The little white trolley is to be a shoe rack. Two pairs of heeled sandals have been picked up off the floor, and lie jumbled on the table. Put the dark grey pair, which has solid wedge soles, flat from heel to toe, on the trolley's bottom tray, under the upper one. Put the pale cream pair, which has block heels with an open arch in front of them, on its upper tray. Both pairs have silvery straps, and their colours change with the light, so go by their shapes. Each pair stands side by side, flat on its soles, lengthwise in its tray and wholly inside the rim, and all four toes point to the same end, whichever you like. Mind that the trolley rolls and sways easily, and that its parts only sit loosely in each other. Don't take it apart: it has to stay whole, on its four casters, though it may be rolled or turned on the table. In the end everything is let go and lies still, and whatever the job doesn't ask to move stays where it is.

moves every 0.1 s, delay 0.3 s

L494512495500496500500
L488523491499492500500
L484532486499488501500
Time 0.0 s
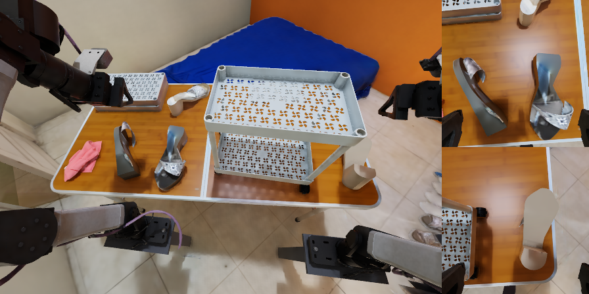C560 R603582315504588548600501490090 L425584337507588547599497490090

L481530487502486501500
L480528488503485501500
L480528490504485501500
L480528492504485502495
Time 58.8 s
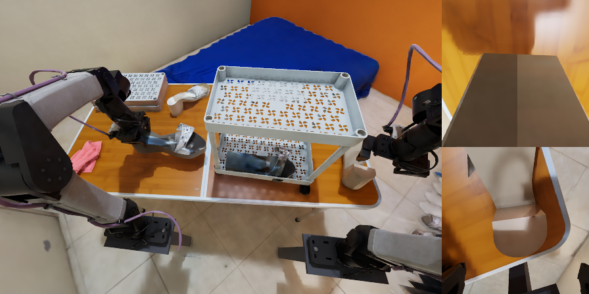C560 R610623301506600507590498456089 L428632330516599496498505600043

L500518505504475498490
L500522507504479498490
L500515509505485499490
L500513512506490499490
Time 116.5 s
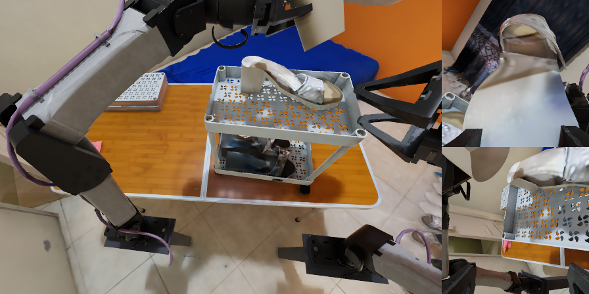C560 R547552288440543567561580504069 L535536330599507487494439421041

R511545498495518479500 L461521476527508509490
R510545503498517481500 L466521474524509509490
R508546504499515482500 L470523475521509508490
R504545505501514484500 L475524479516508508490
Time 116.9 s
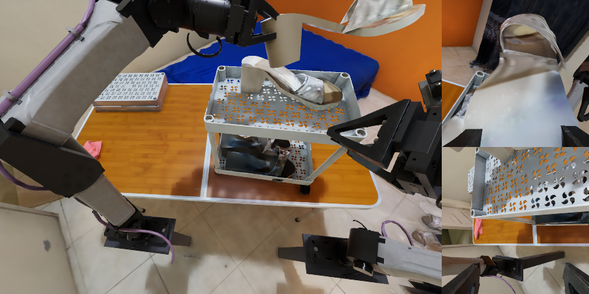C560 R544562281453562563576565493065 L525544330597521488497461408041

R501544504501512485500 L479525483512507508490
R500543504502511486500 L483520486509506506490
R499542504503510486500 L484516486507505505490
R499542504504509487500 L485512485505505504490
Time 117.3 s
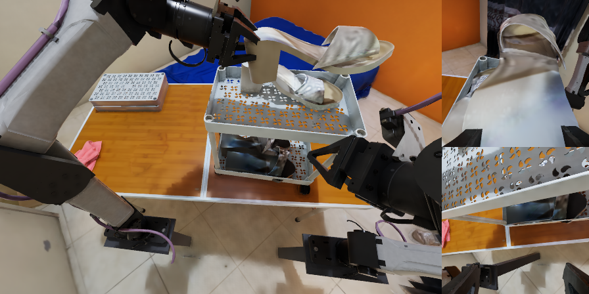C560 R543576279469571563585551485065 L520549326594530487492482402041

R498541504504508488500 L486509485504505504490
R498540506505508488500 L486507484503505503490
R498540507505508489500 L486507484503505503490
R499540508505507489500 L485507485503505503490
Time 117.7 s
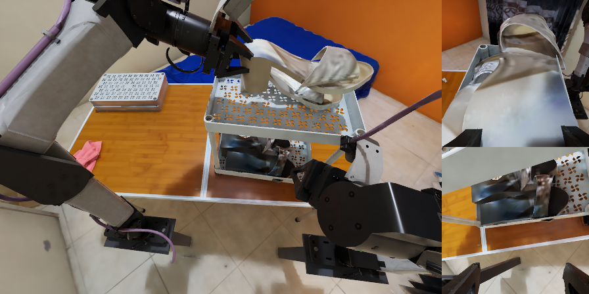C560 R541591278484575564591536480065 L518553325593535487489491401041

R499540509505507488500 L485508484502505503490
R499540511506507488500 L487506485500504503490
R500540513506507487500 L489504485498504502490
R503537516506506487500 L490501486497503502490
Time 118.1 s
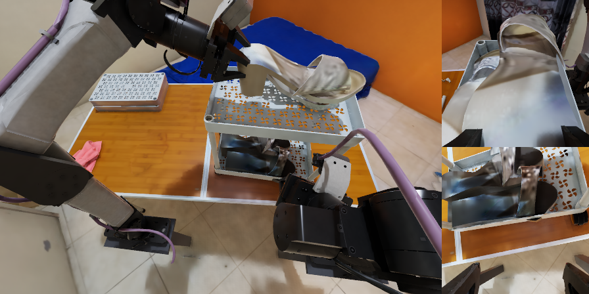C560 R540604279497576564594524476065 L517555325592538487487498401041

R504530518506506488500 L490500486496503501490
R506524518506506489500 L491499486495502501490
R506519516506504490500 L491499487495502501490
R508516514506503490500 L492498488496502500490
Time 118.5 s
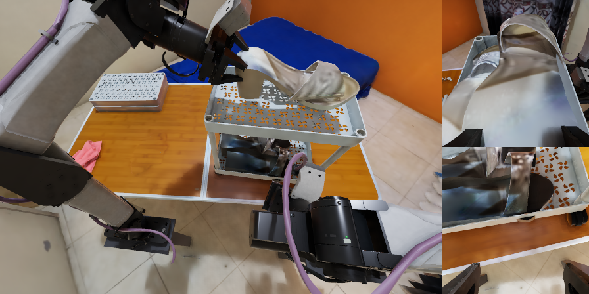C560 R538617281509575565595513472065 L516557324591540486485500401041

R509513513505503491500 L495498489496502500490
R509510512505502491500 L498499492497502499490
R510507510505502491500 L500501495497502499490
R511506509504501491500 L501502498
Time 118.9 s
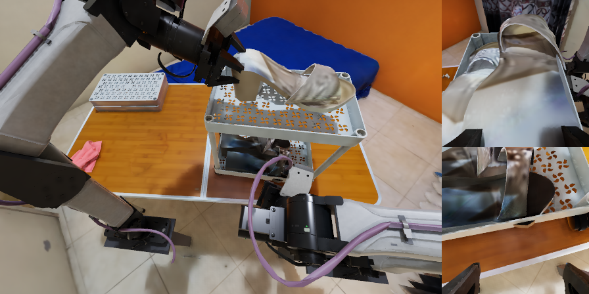C560 R537623284515574566595509469065 L514556322590540486485498401041

R512507510504502490500
R512507510504502490500
R512508510504502490500
R512505508504501491500
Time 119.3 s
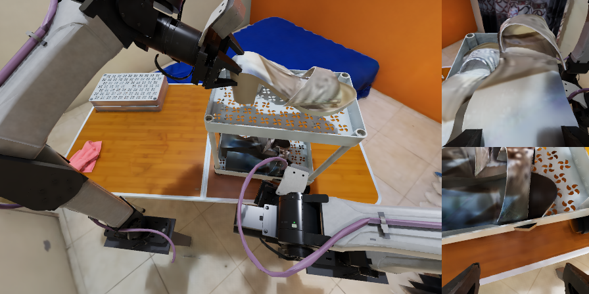C560 R537625285517573566595507468065 L513556321590540483483496401041

R512502507504501492500 L501501502
R512501506504500492500
R512500505503501492500
R513501505503501492500
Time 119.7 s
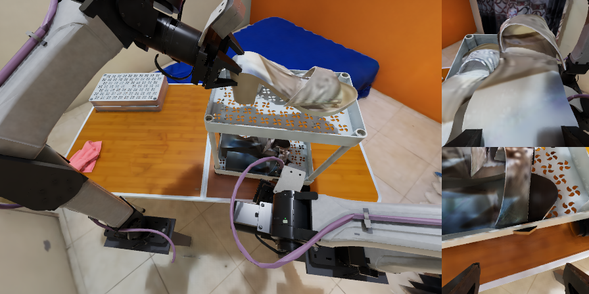C560 R536627286519572567594505467065 L513556320590539483483496402041

R513501505503501492500
R512500504503501493500
R509499502502500495500
R506499501501500497500
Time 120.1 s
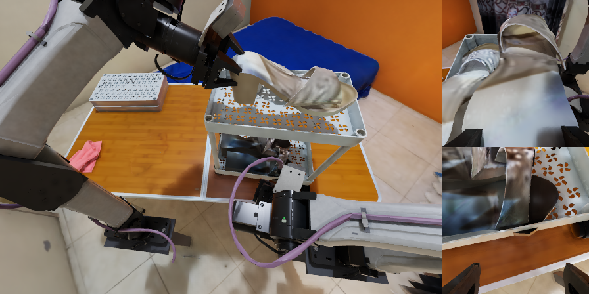C560 R537627287521571568594503467065 L513556320590539483483496402041

R503499500
hold
hold
hold
